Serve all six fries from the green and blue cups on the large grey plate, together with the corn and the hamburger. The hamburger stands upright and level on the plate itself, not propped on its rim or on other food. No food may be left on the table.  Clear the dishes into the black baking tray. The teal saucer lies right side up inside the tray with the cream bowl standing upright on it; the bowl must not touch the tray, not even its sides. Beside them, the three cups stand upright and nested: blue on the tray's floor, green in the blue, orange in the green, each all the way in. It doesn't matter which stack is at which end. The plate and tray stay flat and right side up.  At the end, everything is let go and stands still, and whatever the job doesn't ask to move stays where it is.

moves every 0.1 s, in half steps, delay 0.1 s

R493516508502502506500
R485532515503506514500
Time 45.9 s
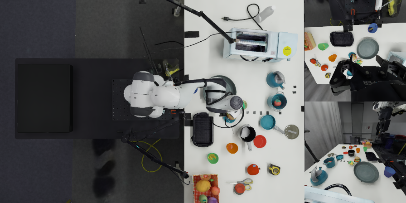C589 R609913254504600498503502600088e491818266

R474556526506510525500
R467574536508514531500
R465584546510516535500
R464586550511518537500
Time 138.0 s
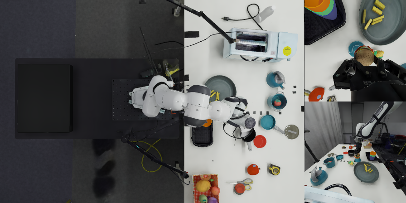C589 R653974236507599510542488590064e559836252

R508504497
R506504496
R506506498
R504506498
R504506498
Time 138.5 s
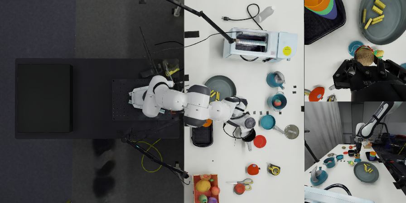C589 R653973235508599510542488590064e559836252

R504506498
R504504498
R504502498
R504500500
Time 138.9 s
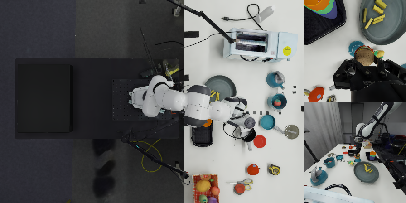C589 R653974235507599510542488590064e559836252

R506498500
R506498500
R504498500
hold
hold
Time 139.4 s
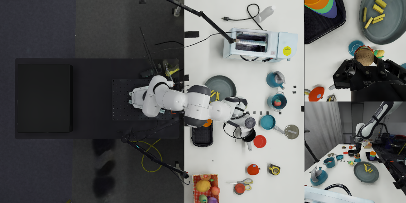C589 R654974235508599510542488590064e560837252

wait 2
R495500516
R492500531498500502490
R484500559
R476500582496500504490
R467498596496500504490
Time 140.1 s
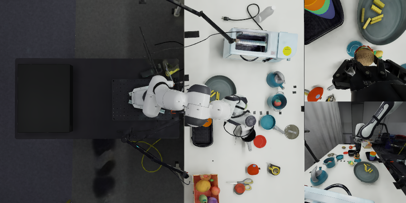C589 R654975241506599509542489590064e560836254

R461494599494500504490
R457488597494500504490
R455484593494500502490
R454482589494500502490
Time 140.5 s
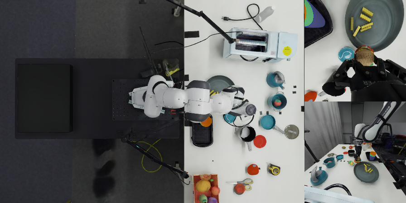C589 R652976256503600507542492590064e560836259

R452484587492500501490
R452484585492500501490
R454486585492500501490
R454492583494502502490
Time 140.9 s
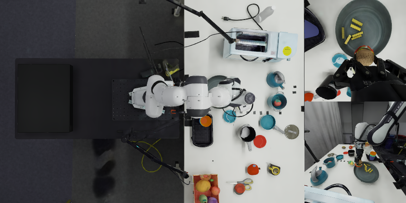C589 R648976271501600504542496591064e559834265

R454500581494502502490
R462498551
R467510540
R472520530496500498490
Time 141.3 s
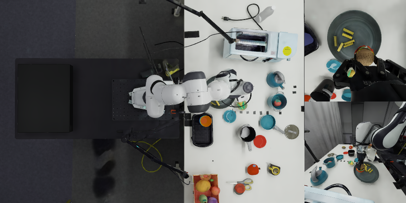C589 R644977283500600502542498591064e558834269

R474526526
R477524518
R481528511
R486528501498500500490
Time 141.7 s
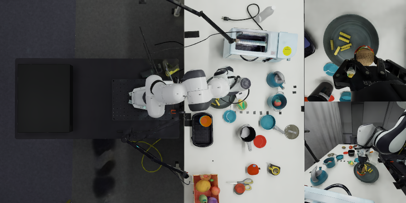C589 R642981287500600501542499591064e559835271

R488528497
R490526497
R494524500
R494522500
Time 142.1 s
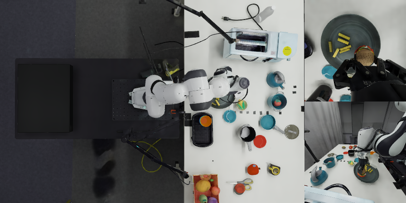C589 R641985287499600501542499591064e561836272

R496520500
R496520500
R498514498
R498508498
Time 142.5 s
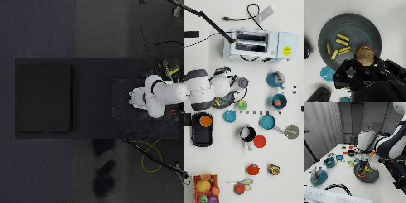C589 R640987288499600501542499591064e562838272

R500502496
hold
R500500496
hold
